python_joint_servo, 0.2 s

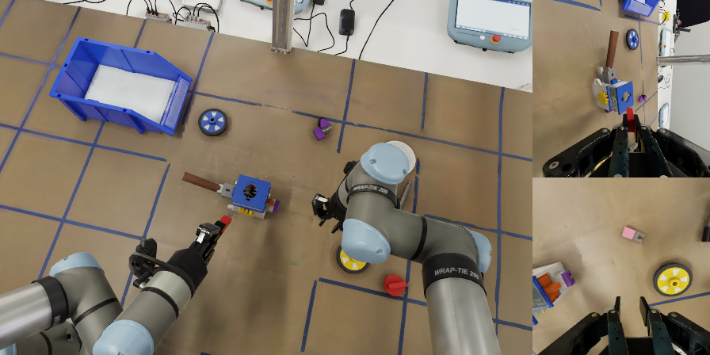R joints 86 -84 115 -111 -84 13, 436 -241 127, -20 12 -97, -31 -95 -5, 32. L joints -132 -90 -138 5 112 -111, 354 4 234, 75 -19 -64, 63 -11 77, 11. Camera 256 -122 972, 30 7 -95, 22 -98 0
right.servo_j([1.497, -1.459, 2.012, -1.932, -1.467, 0.222])
right.gripper.move(0.032)
left.servo_j([-2.312, -1.563, -2.413, 0.084, 1.949, -1.934])
left.gripper.move(0.011)

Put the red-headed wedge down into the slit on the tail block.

right.servo_j([1.349, -1.584, 2.292, -2.249, -1.543, 0.136])
left.gripper.move(0.000)
